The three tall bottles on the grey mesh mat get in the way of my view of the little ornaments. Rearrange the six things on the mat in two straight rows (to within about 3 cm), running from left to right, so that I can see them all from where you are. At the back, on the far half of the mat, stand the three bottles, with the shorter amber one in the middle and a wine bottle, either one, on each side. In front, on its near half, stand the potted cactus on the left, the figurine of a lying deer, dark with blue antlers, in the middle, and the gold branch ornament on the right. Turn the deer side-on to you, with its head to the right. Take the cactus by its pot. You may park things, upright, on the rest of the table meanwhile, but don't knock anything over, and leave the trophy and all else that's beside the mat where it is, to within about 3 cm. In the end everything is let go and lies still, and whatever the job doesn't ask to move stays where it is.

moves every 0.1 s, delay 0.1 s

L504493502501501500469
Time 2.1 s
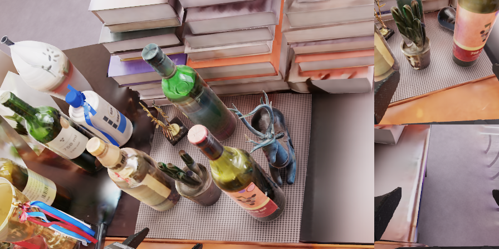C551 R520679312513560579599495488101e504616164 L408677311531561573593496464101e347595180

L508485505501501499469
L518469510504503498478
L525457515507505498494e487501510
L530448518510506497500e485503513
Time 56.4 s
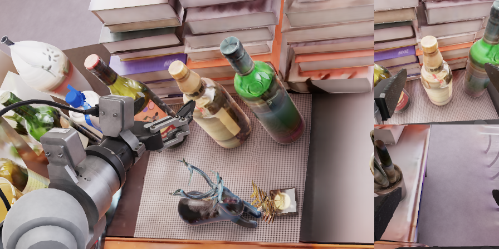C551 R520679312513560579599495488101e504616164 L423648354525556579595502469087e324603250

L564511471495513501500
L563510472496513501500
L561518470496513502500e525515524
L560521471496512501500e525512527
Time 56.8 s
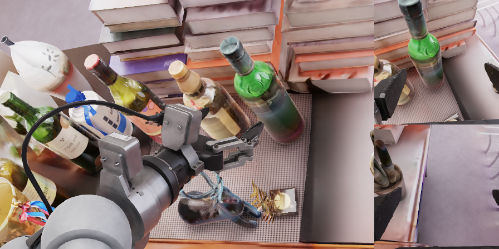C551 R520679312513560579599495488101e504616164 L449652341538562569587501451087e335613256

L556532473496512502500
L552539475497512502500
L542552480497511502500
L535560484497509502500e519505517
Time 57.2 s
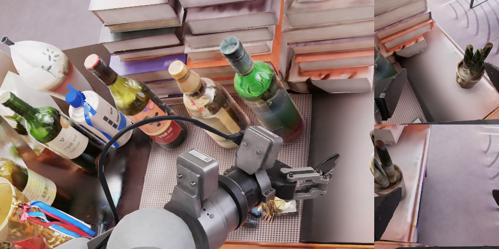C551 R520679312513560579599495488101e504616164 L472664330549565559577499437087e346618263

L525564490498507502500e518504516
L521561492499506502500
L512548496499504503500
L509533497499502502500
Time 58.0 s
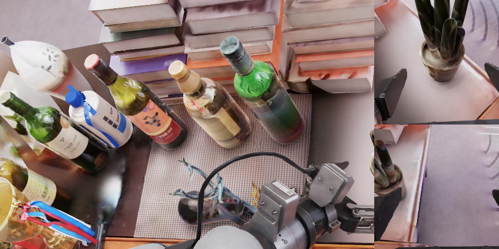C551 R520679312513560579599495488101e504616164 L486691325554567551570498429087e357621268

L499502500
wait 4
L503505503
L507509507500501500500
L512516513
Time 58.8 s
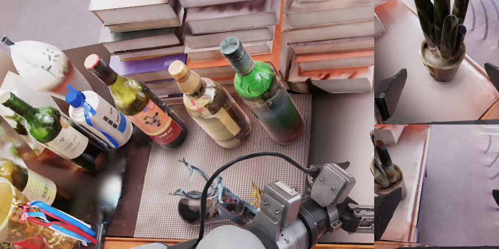C551 R520679312513560579599495488101e504616164 L486693325554567551570498428087e358622268

L515520517
L515521517
L513520516
L507514511
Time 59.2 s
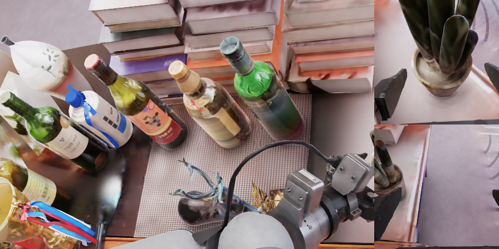C551 R520679312513560579599495488101e504616164 L493700331554567550569498428087e366623271

L504509506
L502505503500500500460
L502502502500500500460
L500500501500500500460
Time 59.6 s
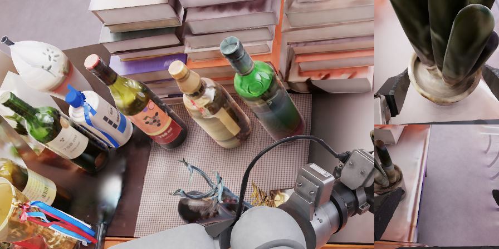C551 R520679312513560579599495488101e504616164 L495704333554567550569498428077e369624272

L501500500500500500460
L500500500500500500460
L500500500500500500460
L500492500
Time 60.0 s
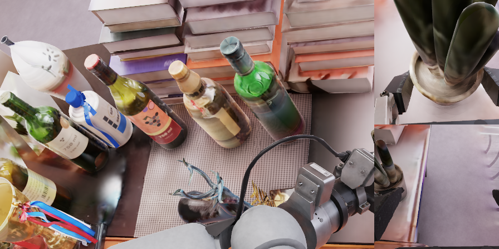C551 R520679312513560579599495488101e504616164 L495704334554567550569498428068e369624272

L499484500
L490471504500498499490
L481462507501496499490
L469455509501494499490
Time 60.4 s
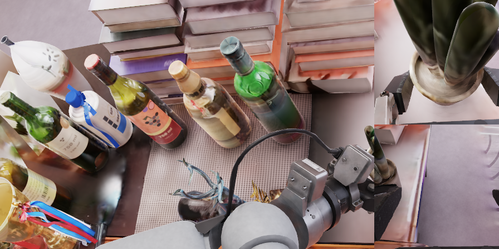C551 R520679312513560579599495488101e504616164 L493699333553568550570499428068e367623272

L462450507500493498490
L454449511501491498490
L452450513501491498490
L449455513501490498490
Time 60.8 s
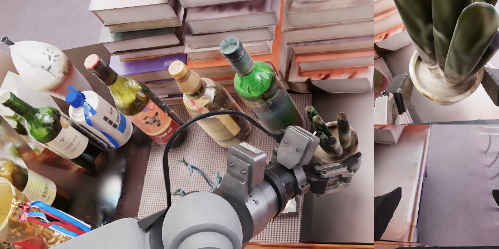C551 R520679312513560579599495488101e504616164 L474680338546568556578499437068e351618269

L447457516501489499490
L444463517501488499490e465477497
L443466520501488499490e465474498
L440474522501488500490
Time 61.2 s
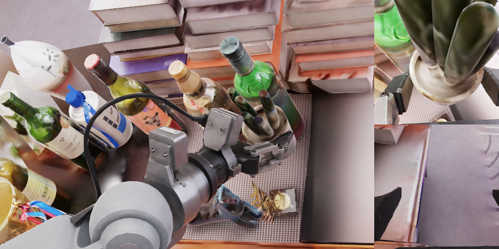C551 R520679312513560579599495488101e504616164 L451666344537568563587498451068e337610266

L439477523502487499490
L435487521501485500490
L434494519501485500490
L435504514501485500490
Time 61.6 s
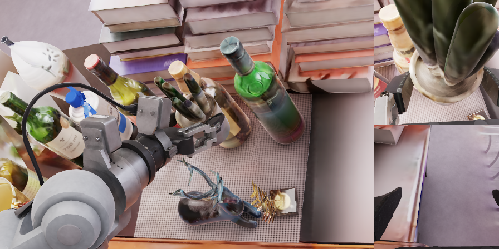C551 R520679312513560579599495488101e504616164 L425660354524568569595498469068e325601262

L434512509501485500490
L437524499500485501490
L440532493500485501490
L447541484499486501490
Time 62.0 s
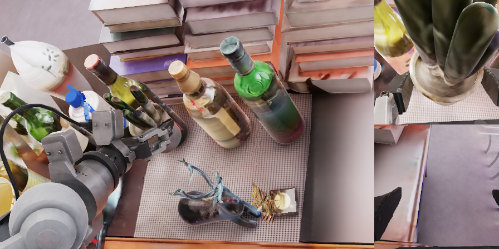C551 R520679312513560579599495488101e504616164 L403665357510567573599498488068e318594257

L450546480499487501490e500505474
L458550476500489501490e504511472
L463553474500489500490
L471549477499492500490
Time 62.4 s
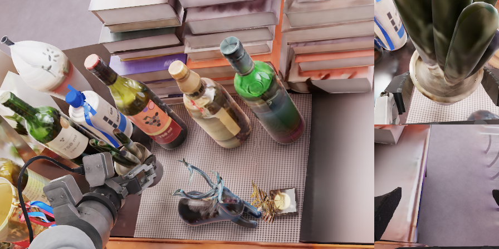C551 R520679312513560579599495488101e504616164 L382685349495567574600498508068e317596246

L478544482499495501490
L488531491500497501490
L495522496
L499512501
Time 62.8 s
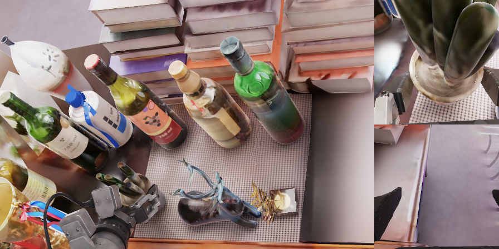C551 R520679312513560579599495488101e504616164 L375702343490568573599499515068e321601242

L499507503
L499502501500500500519
L499501498500500500519
L500500497500500500517e501501495
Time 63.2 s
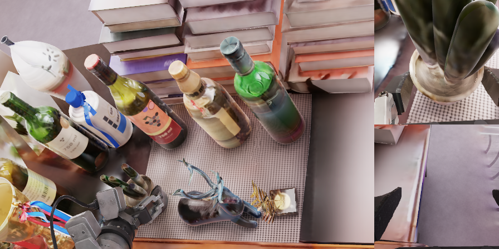C551 R520679312513560579599495488101e504616164 L375704344490567573599498515069e322602241

L500500498500500500505
hold
hold
hold
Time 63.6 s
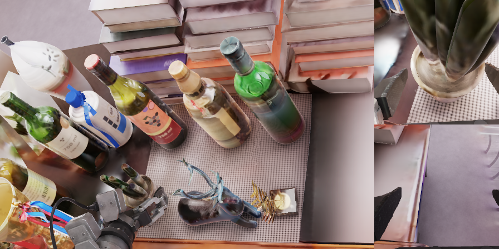C551 R520679312513560579599495488101e504616164 L375704343490567573599499515085e322602240

hold
L501493493
L502486486
L504473474500500500484
L506462465500500500484
L509452460500501500489
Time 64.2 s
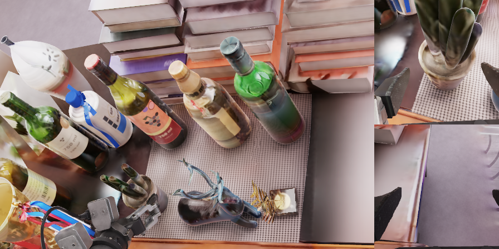C551 R520679312513560579599495488101e504616164 L375696335489567573599499516077e318597238

L510446461
L510446464e482467489
L510450465e485469490
L506464473
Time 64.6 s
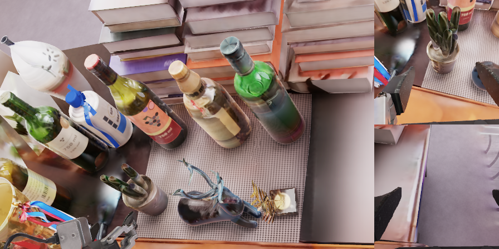C551 R520679312513560579599495488101e504616164 L377675320489567573599499515070e310585234

L505476482
L502488492
L501496498
hold
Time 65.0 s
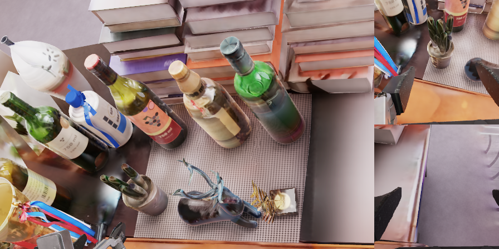C551 R520679312513560579599495488101e504616164 L379667313490567573599498515070e307579233

hold
hold
hold
hold
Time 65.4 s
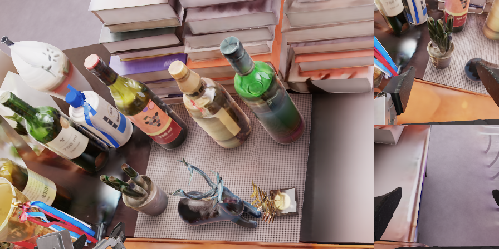C551 R520679312513560579599495488101e504616164 L379667314490567573599499515070e307579234

hold
hold
hold
hold
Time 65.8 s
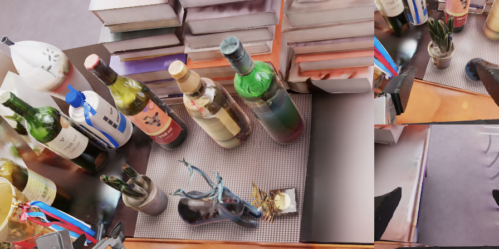C551 R520679312513560579599495488101e504616164 L379667314490567573599499515070e307578234

hold
hold
hold
hold
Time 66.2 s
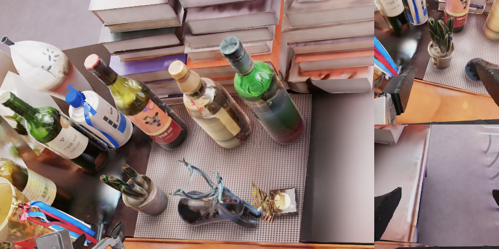C551 R520679312513560579599495488101e504616164 L379667314490567573599499515070e307578234

done
